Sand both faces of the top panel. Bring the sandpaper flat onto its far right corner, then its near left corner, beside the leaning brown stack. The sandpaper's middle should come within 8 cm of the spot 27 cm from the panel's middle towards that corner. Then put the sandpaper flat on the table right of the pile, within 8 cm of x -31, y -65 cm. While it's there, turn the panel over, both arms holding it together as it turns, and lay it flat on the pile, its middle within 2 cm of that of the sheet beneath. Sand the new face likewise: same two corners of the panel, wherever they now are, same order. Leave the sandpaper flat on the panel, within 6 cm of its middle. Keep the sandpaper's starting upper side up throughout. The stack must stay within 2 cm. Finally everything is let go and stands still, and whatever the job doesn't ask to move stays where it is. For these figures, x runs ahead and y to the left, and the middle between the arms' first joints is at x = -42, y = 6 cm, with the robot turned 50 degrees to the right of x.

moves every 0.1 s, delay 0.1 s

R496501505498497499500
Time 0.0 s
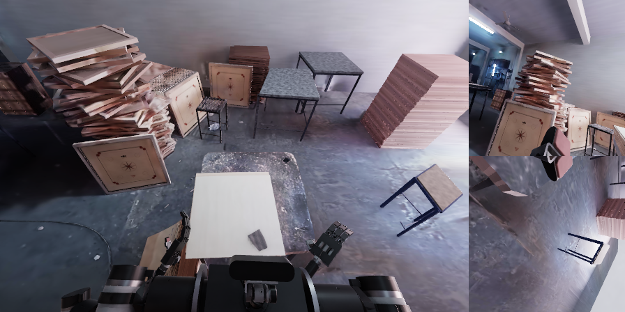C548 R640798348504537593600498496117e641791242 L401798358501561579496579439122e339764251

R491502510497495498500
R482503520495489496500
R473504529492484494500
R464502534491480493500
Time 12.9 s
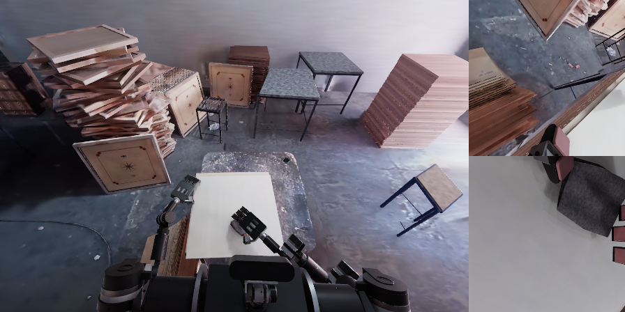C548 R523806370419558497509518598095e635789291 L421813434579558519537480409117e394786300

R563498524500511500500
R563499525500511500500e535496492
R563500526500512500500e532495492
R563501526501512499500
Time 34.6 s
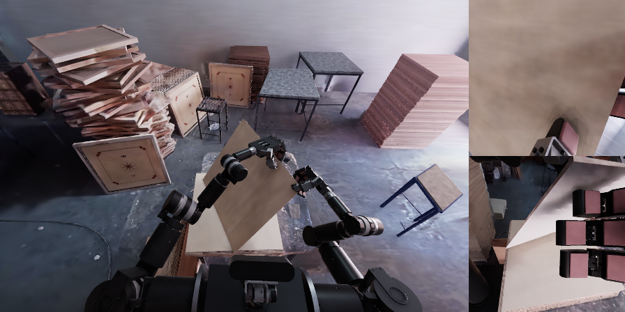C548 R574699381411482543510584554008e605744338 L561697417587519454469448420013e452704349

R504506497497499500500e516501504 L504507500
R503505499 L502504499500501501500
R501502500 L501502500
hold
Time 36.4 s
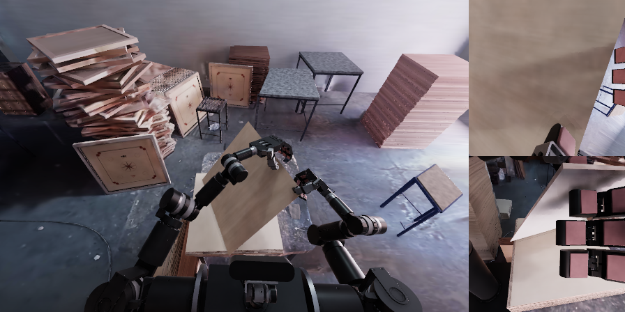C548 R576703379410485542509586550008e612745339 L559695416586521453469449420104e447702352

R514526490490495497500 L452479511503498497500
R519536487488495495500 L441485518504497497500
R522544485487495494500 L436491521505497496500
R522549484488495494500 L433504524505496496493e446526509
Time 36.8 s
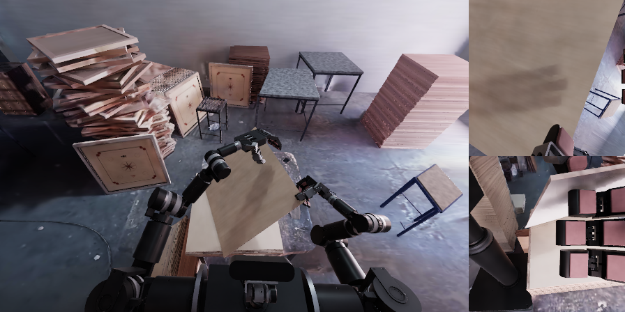C548 R582716374407497537511593536008e617748338 L539688422588519457469455416109e431707358

R521551484488496494500e528528484 L433512524504495497493e447529504
R519552482488497495500e528529481 L433520523504494498500
R518552481488497495500 L434523522504494498500
R514552479488497495500 L435529519502494499495
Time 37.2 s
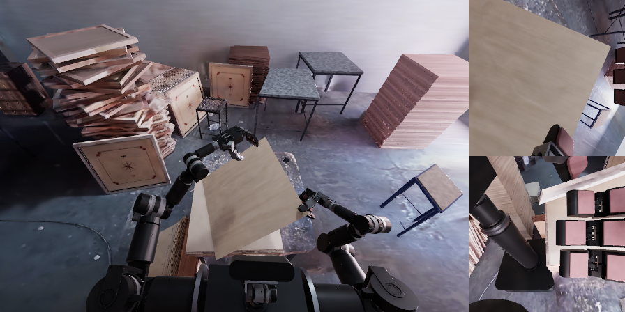C548 R590737366405510530517596520008e626760330 L511693433592518465473462411102e409720359

R511552478488497496500 L436531516501493500495
R508552476487498497500 L437535514501492500500
R506552474486499497500e517529464 L438538512501492501500
R503550472486500497500e516527462 L440540509500493502495
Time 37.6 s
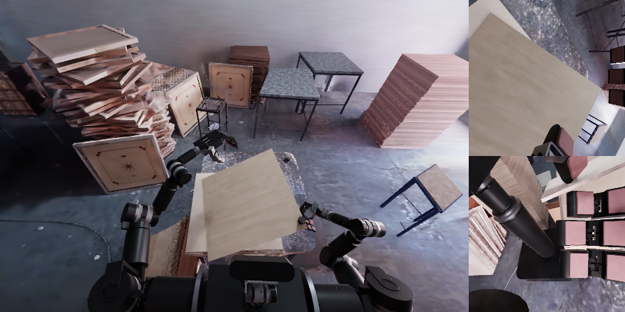C548 R594759357405520524521598503008e630772317 L484707440595519475483465408097e391733354

R501550470486500498500 L440541507499493502495
R497549469486500499500 L441543503499492502500
R495549468485500498500 L441544501499492503500
R492547467485501498500 L442545498498492504496
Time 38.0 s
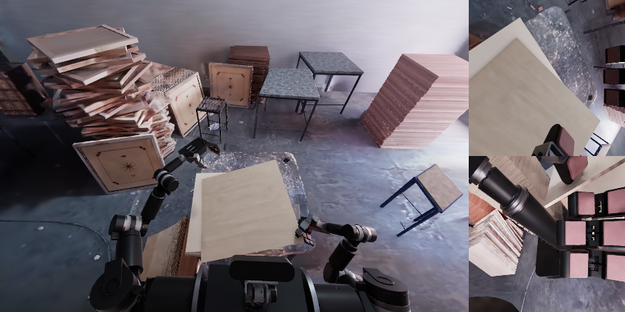C548 R593780344405526519523596483008e632783300 L459725443596522486494464407091e376744345

R490545466485502499500 L442544495498492504500
R488542467485502499500e501512461 L443544492498493504494
R487540468486501499500e501510465 L443545489497493505493
R488535472488501498505 L443544486497493506500
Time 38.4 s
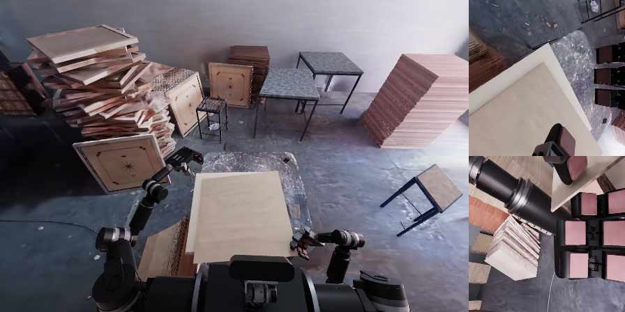C548 R588799331406531515523590462008e630789284 L434744442596528496507462408080e362752332

R488530475489501498505 L444543484497493506500
R489525479491501499500 L451538484497494505500
R490521482492501499500 L457532485498495505500
R492517485494501499500 L470522489498496503500
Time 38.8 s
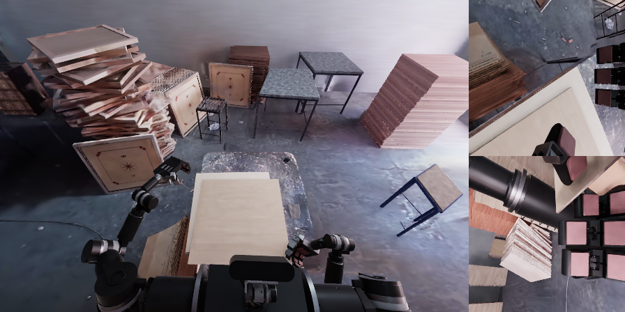C548 R583811322407535512524583449012e627791274 L412761436593536503519460411080e351756319

R493513488495501499500 L482513493498498502500
R495509492496500500500 L492505497
R497505496 L498501499
R499502498
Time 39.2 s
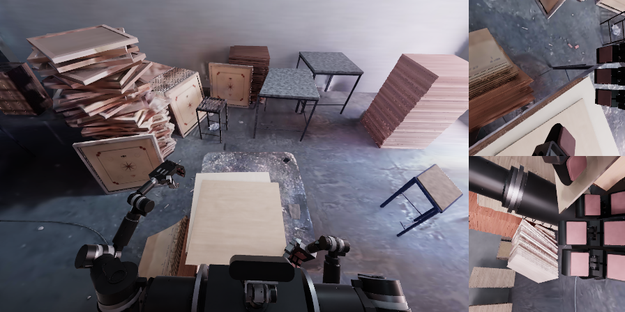C548 R580816318407536510524579444012e626791270 L405765434592539505523459412080e347757314

hold
hold
hold
hold
hold
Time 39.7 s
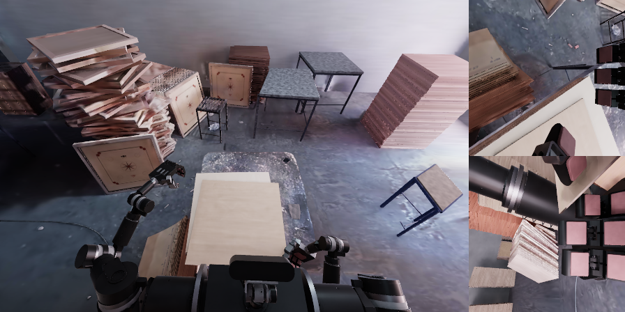C548 R580816318407536510524579444012e626791270 L405765433592539505523459412080e347757314

R501500500500500499509
R501499500500500499509
R505497498500500500512
R510497496500500500510
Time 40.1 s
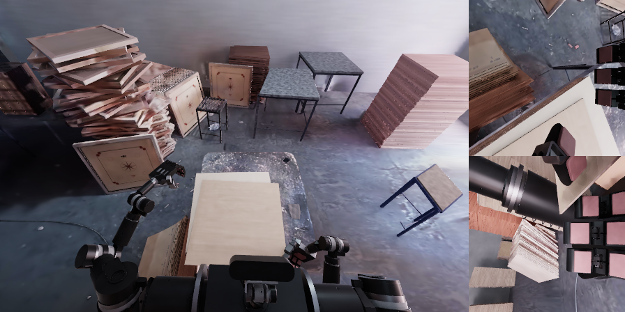C548 R580816317407536510525579444025e626791270 L406765433592539505523459412080e347757314

R520497494500500500510
R526496493500500500506
R526496500506499500506
R524496507511497500500
